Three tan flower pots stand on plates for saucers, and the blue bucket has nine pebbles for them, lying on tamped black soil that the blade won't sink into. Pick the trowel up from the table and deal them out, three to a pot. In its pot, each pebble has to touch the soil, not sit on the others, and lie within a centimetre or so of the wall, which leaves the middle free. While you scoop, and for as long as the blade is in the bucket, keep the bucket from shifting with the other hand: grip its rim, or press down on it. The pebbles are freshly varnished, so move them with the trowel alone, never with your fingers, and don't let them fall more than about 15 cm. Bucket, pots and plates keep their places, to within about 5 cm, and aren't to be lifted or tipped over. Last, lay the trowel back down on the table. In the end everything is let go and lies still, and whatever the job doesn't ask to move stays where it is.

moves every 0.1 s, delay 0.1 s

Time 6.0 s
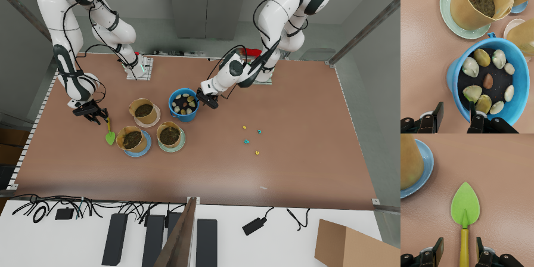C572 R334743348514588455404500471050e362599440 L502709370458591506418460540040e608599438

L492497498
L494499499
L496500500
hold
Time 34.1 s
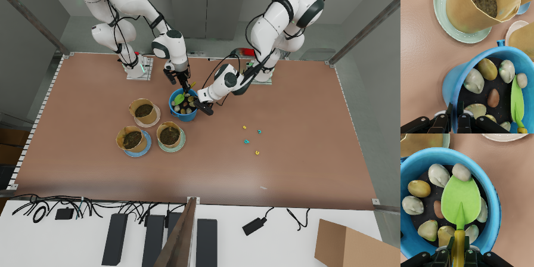C572 R478717394508597478449523583017e384594462 L496722366455589506419456540010e602605429

L502502502
L502502502
L502502502
L502502502
R500501500502499502490 L502502502
R501501500504498505490 L502502502
R501501501508495509490 L502502502
R502501502511493513490 L502502502
R503501501513491516490 L502502502
R504501501514491517490 L503501501
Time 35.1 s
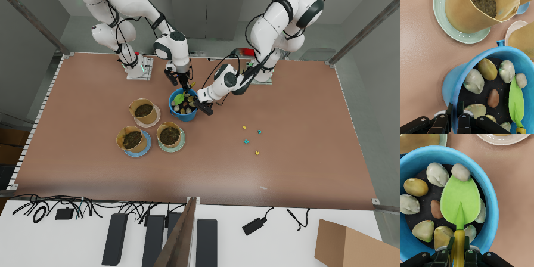C572 R477718394501599484445514582017e385595458 L495722366455589506420456540010e602605429

R506500501514491517490 L504501501
R507499501514491516490 L504501501
R507498501508493515490 L504501501
R507496501503495513490 L504501501
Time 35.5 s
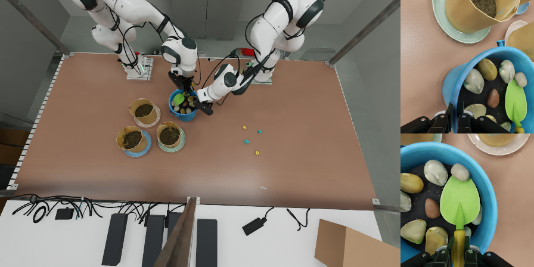C572 R477719395486599496438495578017e388599446 L495722367455589506420456540010e602605429

R507495502497497512490 L504501501
R508494503492499511490 L504501501
R508494503489500511490 L504501501
R508493504488501511490 L504501501
